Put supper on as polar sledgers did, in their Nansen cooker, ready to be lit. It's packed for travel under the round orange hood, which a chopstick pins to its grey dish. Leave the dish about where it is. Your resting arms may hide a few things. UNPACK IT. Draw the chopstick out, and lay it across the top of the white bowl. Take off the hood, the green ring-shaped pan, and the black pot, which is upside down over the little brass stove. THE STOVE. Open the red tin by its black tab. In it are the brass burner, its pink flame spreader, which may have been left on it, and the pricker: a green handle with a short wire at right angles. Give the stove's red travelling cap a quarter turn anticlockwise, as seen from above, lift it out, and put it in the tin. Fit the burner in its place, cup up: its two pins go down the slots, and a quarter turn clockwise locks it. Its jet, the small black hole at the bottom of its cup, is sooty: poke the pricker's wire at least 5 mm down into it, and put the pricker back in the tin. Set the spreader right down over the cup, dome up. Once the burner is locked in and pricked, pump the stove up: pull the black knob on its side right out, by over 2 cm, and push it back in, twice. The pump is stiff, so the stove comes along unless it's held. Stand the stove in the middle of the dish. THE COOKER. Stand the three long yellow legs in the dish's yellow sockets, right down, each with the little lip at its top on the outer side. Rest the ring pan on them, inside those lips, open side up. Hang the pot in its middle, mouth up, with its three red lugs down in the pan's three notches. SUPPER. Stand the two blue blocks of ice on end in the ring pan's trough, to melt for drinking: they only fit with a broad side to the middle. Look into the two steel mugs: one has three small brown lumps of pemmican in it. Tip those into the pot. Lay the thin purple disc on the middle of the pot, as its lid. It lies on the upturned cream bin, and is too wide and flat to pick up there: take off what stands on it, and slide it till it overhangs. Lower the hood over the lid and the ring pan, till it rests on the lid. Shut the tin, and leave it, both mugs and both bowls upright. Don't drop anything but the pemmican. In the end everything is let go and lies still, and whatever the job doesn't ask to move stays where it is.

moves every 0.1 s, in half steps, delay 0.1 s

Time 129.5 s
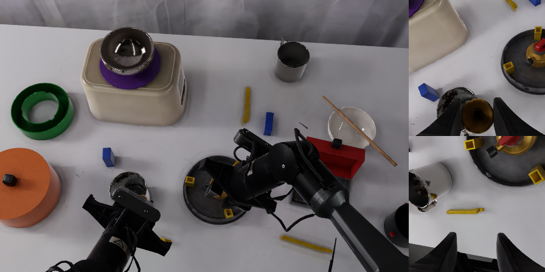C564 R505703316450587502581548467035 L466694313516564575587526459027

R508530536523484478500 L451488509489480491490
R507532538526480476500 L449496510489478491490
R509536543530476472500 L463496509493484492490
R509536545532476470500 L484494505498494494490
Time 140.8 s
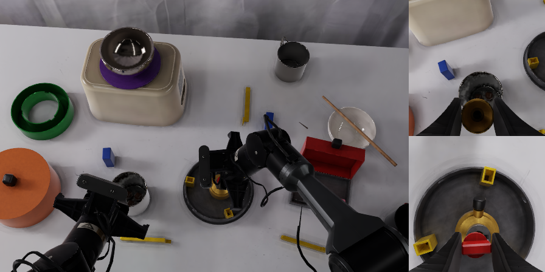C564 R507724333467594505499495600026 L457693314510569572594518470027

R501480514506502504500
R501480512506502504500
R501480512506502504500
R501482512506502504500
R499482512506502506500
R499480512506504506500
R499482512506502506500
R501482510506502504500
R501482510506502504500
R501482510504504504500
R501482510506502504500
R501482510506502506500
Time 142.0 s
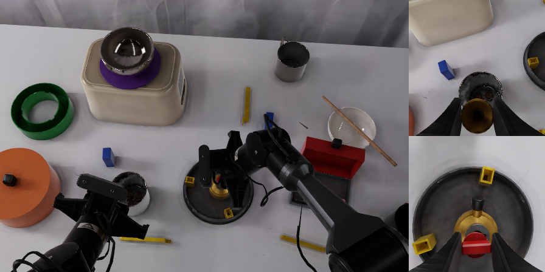C564 R507724333468594505499495600026 L457693314510569572594518470027

R523484512504518502490
R545488511502534498490
R563490512502546498485
R569492515504550498492
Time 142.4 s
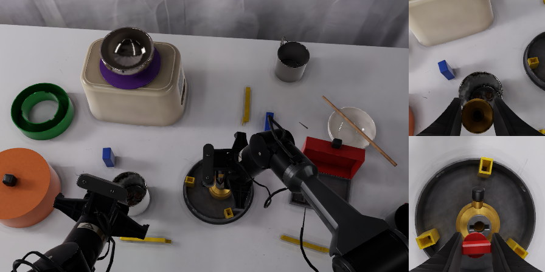C564 R513724332471595507512497599026 L457693314510569572594518470027

R569492517506552498492
R569492517506552498492
R569492517508552497490
R569492517508552499490
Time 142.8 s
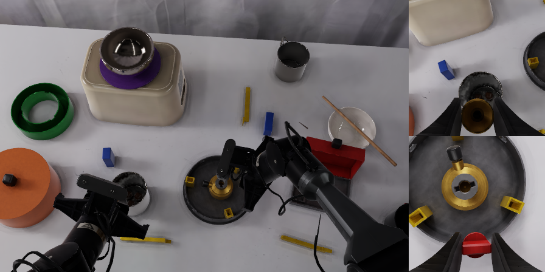C564 R524725333478597513538497592026 L457693314510569572594518470027

R569492517510552501490
R569492517510552501490
R571492517510552501490
R571490515512550501490
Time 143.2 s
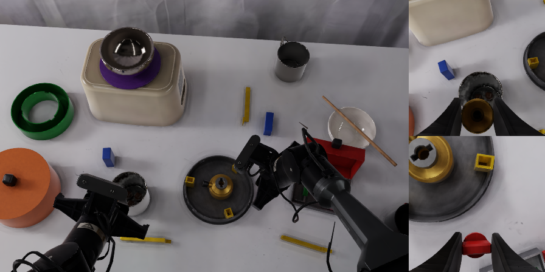C564 R536726333485597519563494578026 L457693314510569572594518470027

R571492515512550503490
R569492515512550503490
R569492515514550503490
R569492515514550503490
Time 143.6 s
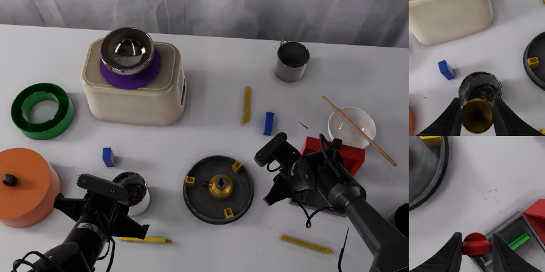C564 R547727333493597524581492558026 L457693314510569572594518470027

R569492515516550505490
R571492515516550505490
R569490513517550507490
R569490513517548507490
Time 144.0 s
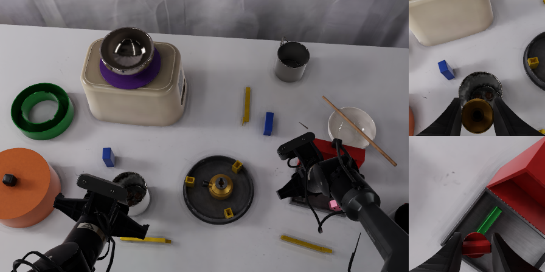C564 R559728333500596529594490532026 L457693314510569572594518470027

R569492513517548507490
R569492513519548507490
R555518514517538507490
R541544513514528505490
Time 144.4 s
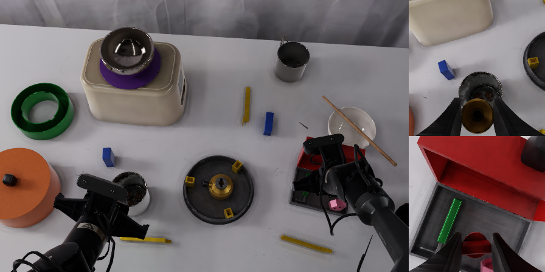C564 R570730333507594533599491506026 L457693314510569572594518470027

R523538512512516503490
R511528511508508503490
R505516512508502503490
R503514510506500502490
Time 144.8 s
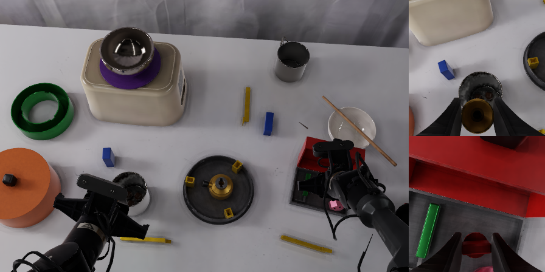C564 R572736334508593535600492499026 L457693314510569572594518470027

R503516508506500502490
R503510508
R501504508
R501498508506500502517
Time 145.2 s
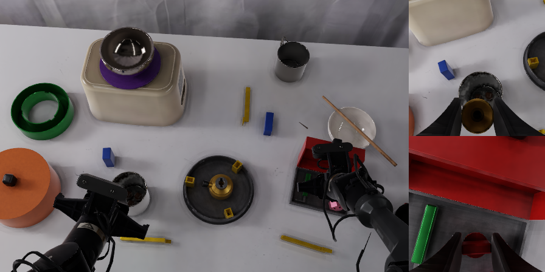C564 R572738334508593535600492499026 L457693314510569572594518470027

R501498508504500502517
R500498506504500502511
R500498506
R500498506
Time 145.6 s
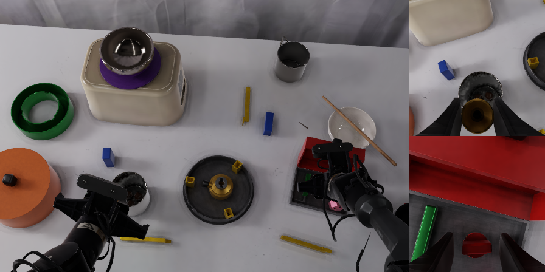C564 R572738334508593535600491499041 L457693314510569572594518470027

R500498506
R500474506 L527510510492498503490
R500450506 L552520521486494503490
R500430506 L568530525480492503490
R499440510506500504500 L574538527478488504490
R499462508506500504500 L574540525480488501490
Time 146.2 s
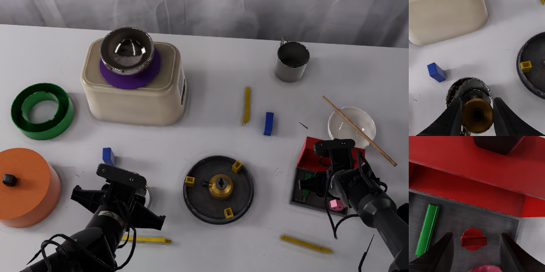C564 R572731334509593535600491499041 L466696319507574567594517472027

R501480508506500502500 L572538525482486501490
R501486508506500502500 L570540523482484499490
R501484508508500501500 L570540523484484499490
R501484510508500501500 L570540523486484497490
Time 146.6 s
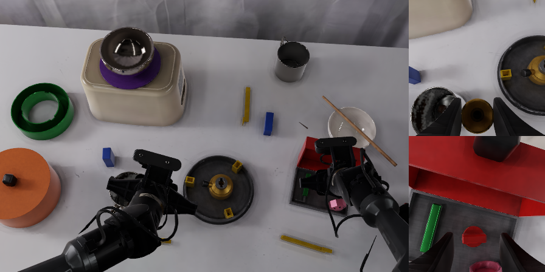C564 R572731334508594534600491499041 L480701324504580560596513476027

R501484510508500501500 L570540523486484497490
R501486510506500502500 L570538523488482495490
R501486510506500502500 L568538521488482495490
R501486510508500501500 L566538522489482493490
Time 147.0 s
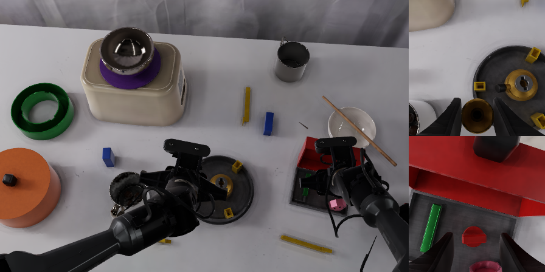C564 R572731334508594534600491499041 L493706330503583556598507483027

R501486510508500501500 L561536518489484493490
R501486510508500501500 L553532514492486495490
R501486510508500501500 L543528509492488497490
R501486510508500501500 L526522504494490498490
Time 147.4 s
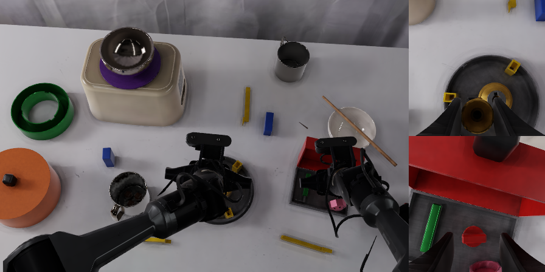C564 R572731334508594534600491499041 L503711334504584553599502490027

R501486510506500502500 L518524501494492498490
R501486510508500501500 L512526499496492500490
R501488508506500502500 L510526497496494500490
R501488508506500502500 L508524497496494500490
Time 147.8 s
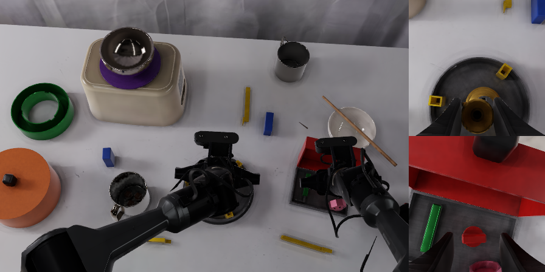C564 R572730334508593535600491499041 L506714335503585552600500494027

R501488508506500502500 L510520499
R501488508506500502500 L514518499498496500490
R501490508506500502500 L514518499
R501490508506500502500 L512518497498496498490
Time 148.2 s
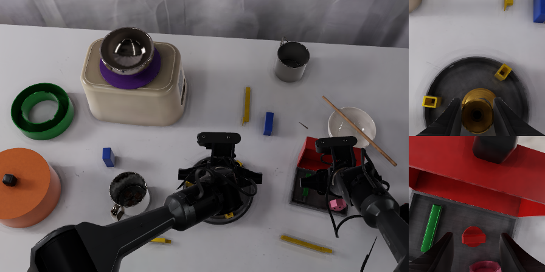C564 R572730334508593535600492499041 L507716336503586552600500495027

R501492508 L508514495
R500494506 L506510496
R500494506 L504506496
R500494506 L504506496
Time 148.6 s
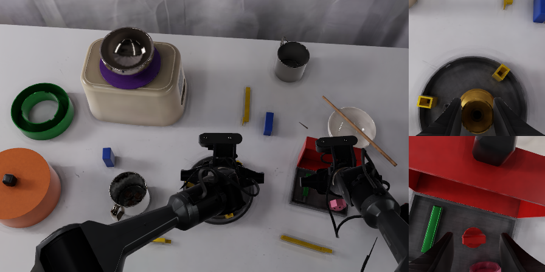C564 R572730334508593536600492499041 L508717336503586551600499497027

R500494506 L504506494
R500494506 L502506494
R500494506 L502508494
R500494504 L502508494
R502496502 L502508494
L502508494
L502508494
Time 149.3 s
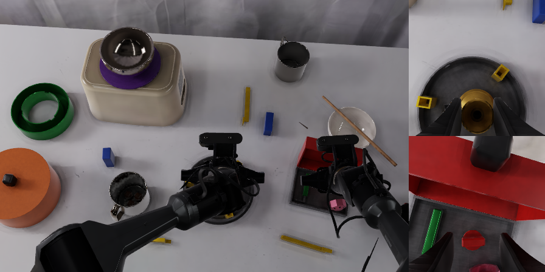C564 R573729335508592537600492499041 L508717336503586551600499497027

L502506496
L500506496
L500504498
L500504498
L500504496
L500504498
L500504498
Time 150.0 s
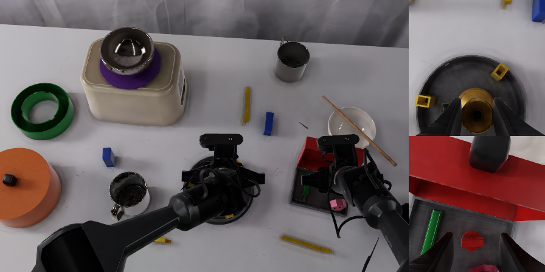C564 R573729335508592537600492499041 L508718335502586551600499497027

L500504498
L498504498
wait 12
L502506500
L502512500500496500490
L502512500
L500510500
L498506502
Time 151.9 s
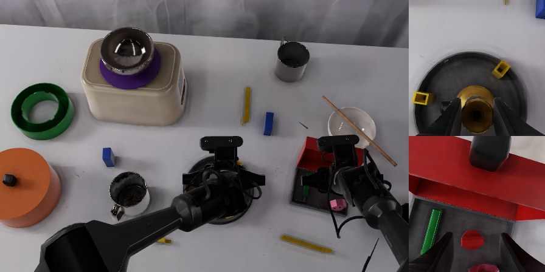C564 R573729335508592537600492499041 L508720335502586550600499499027

L500504502
L500504502
L500504502
L498504504
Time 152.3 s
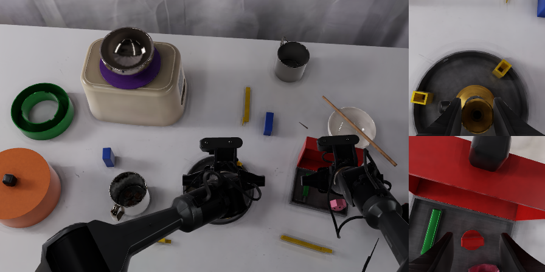C564 R573729335508592537600492499041 L508721335502586551600499499027

L498504502
L500510502
L500514504
L498514502
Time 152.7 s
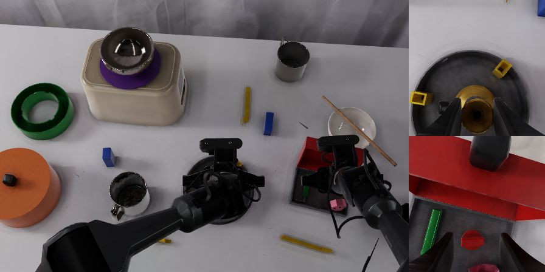C564 R573729335508592537600492499041 L508721335502586551600498499027

L498520500
L500522500
L500520500
L500514500
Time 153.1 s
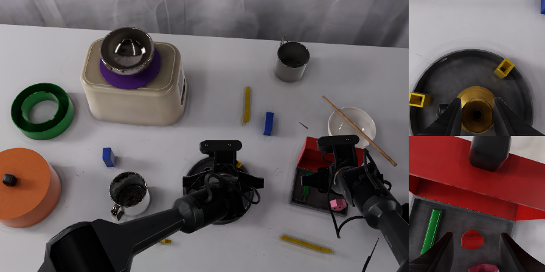C564 R573729335508592537600492499041 L508724335502586551600499498027

L500508500
hold
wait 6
L500502500500500502516
L500502500500500502516
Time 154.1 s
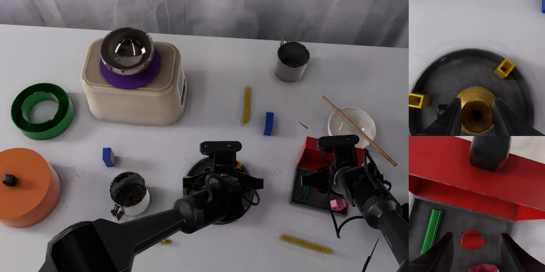C564 R573729335508592537600492499041 L508725335502586551600499499029

L500502500500500500513
hold
hold
L496496500
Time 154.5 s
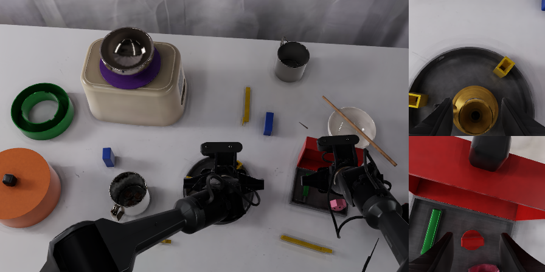C564 R573729335508592537600492499041 L509726335502586551600499498042

L496496500
L496472500494498502500
L496446500490496501500
L494450498480490501500
L490466497470486500500
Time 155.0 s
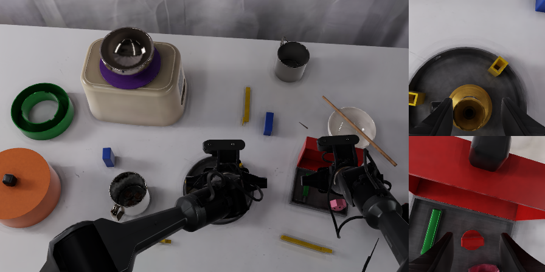C564 R573729335508592537600492499041 L510722335502588547600498499042

L488480497464486498500
L487494493460488499500
L489504491460492499500
L491506489462494497500
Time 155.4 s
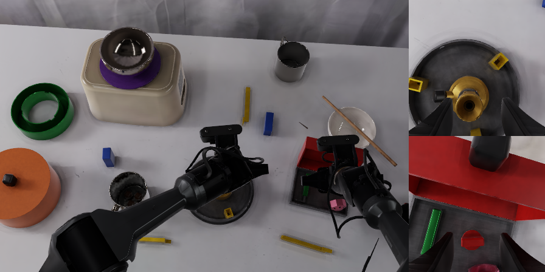C564 R573729335508592537600492499041 L510720335502595530600496508042

L493504490474498498500
L493500492486500499500
L496496496494500500500
L496494498
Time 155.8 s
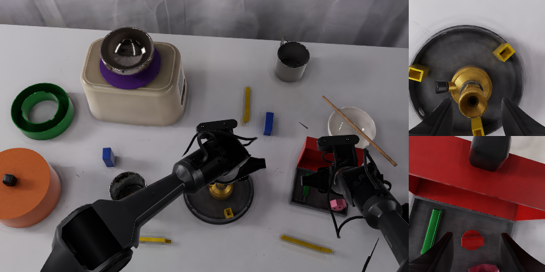C564 R573729335508592537600492499041 L509721334502598520599495511042

L496494498
L496496498
L496496498
L496494496
L496494496
L496496496
L496496498
L496494498
L496494498
L496496496
L496494496
L496494498
L496494498
L496494498
L496494496
L496494496
L498496498
L498496498
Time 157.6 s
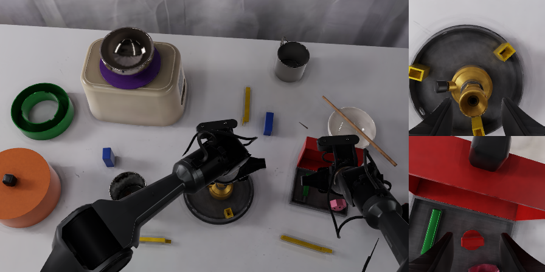C564 R573729335508592537600492499041 L509721334502598520599496511042

L498496498
L498496498
L498496498
L498496498
L498496498
L498496496
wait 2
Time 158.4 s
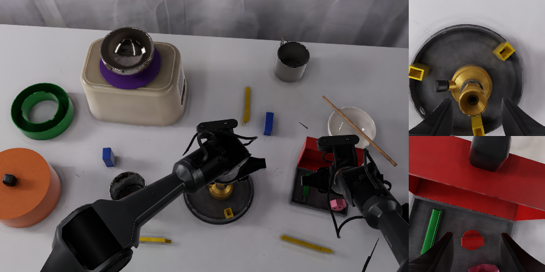C564 R573729335508592537600492499041 L509720334502598520599496511042

L498506498494502500500
L498514498492500501500
L498518500490500499500
L496518502492500501500
L496516502492500501500
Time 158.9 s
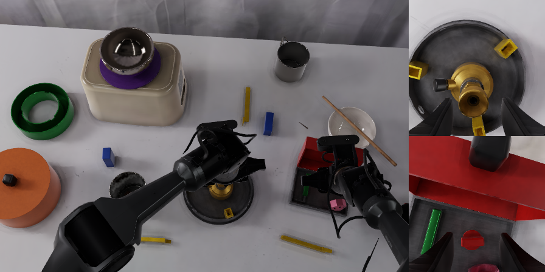C564 R573729335508592537600492499041 L509723334502599515599496510042

L498516500492500499500
L498516500492500499500
L498512500494500498500
L500506502
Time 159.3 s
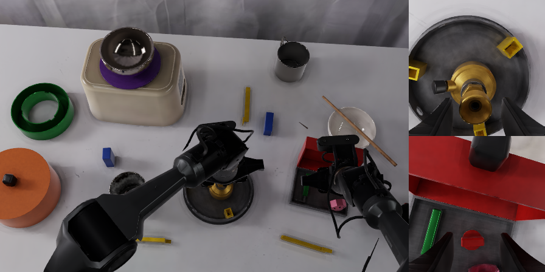C564 R573729335508592537600492499041 L508726334503599511599496511042

L500502502
hold
hold
L498500502498500500495
L498500502498500500495
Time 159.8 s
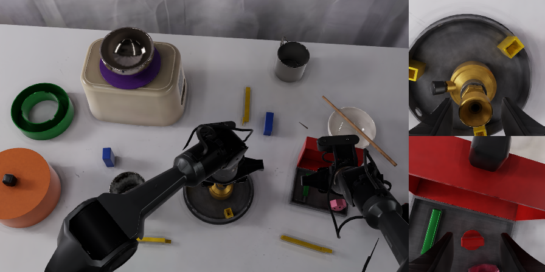C564 R573729335508592537600492499041 L509726334503599511599496511040

L498500500500500500495
L498500500500500500495
L500500500500500500495
L498500500500500502495
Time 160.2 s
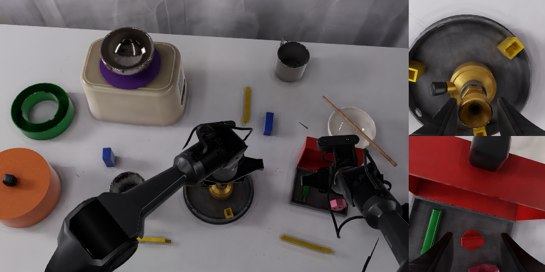C564 R573729335508592537600492499041 L508726334503599511599496511033

L498500498500500500495
L500500500500500500495
L500500500500500500495
L498500498500500500495
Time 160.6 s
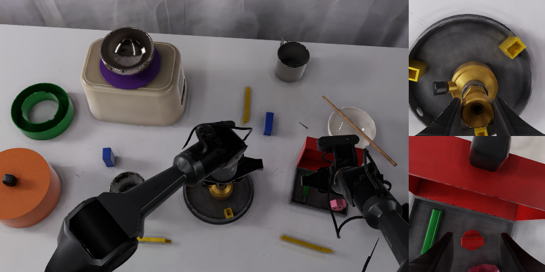C564 R573729335508592537600492499041 L508726334503599510599496511028

L500500500500500500495
L500500500500500500495
L500500498500516502509
L500500500500532502500
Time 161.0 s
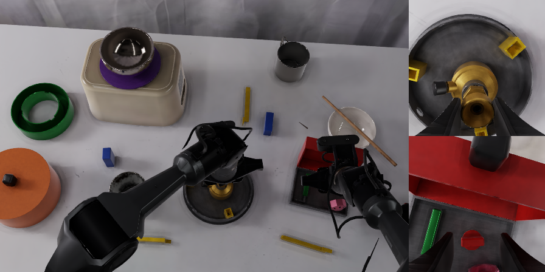C564 R573729335508592537600492499041 L508726334503599510600496509028

L500500500500544504500
L500500500500548504500
L502500500500550502500
L502500500500550502500
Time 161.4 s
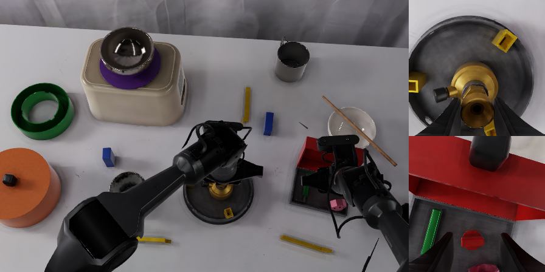C564 R573729335508592537600492499041 L508726334504599509599498483028

L500500500502550502500
L500500500502548502500
L500500500502548502500
L498500498500548504500
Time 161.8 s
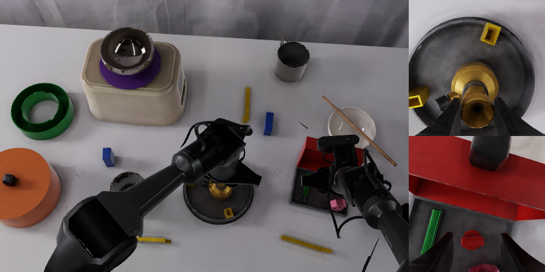C564 R573729335508592537600492499041 L509726334505600508590499457028

L498500498500550504500
L498500498500550502500
L500500500502550502500
L498500500502548502500
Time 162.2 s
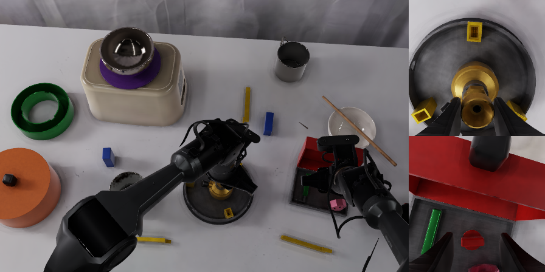C564 R573729335508592537600492499041 L509726333506600507575500434028

L498500500502548502500
L498500500502548502500
L498500500502550502500
L498500500502550502500
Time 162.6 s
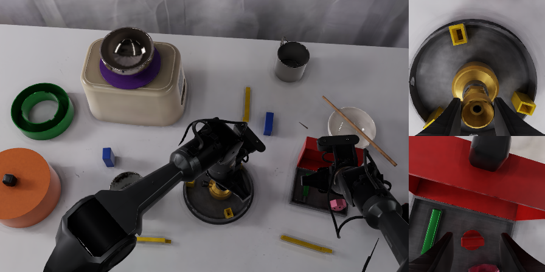C564 R573729335508592537600492499041 L509726333507600505554501416028

L498500500502550502500
L498500500502548502500
L498500500502548500500
L498500500502548500500
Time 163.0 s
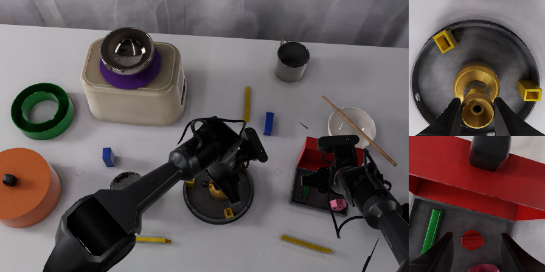C564 R573729335508592537600492499041 L509726333508600504528502404028

L498500500502548500500
L498500500502550502500
L498500500502550502500
L498500500504548500500
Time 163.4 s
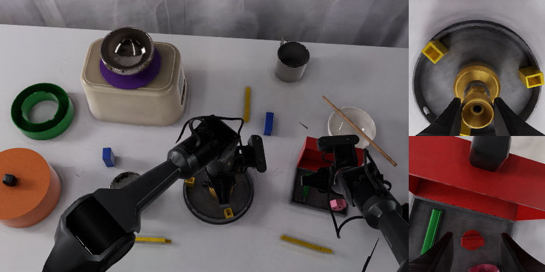C564 R573729335508592537600492499041 L509726333509600502501502400028

L500500502502532500500
L500500502502516500500
L498500500500506500516
L500500502500502498516
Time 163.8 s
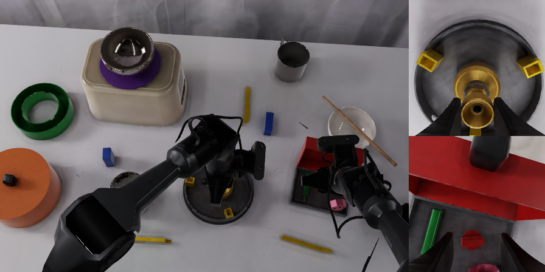C564 R573729335508592537600492499041 L509726333509600502487503401035

L500500502500500500509
hold
hold
hold
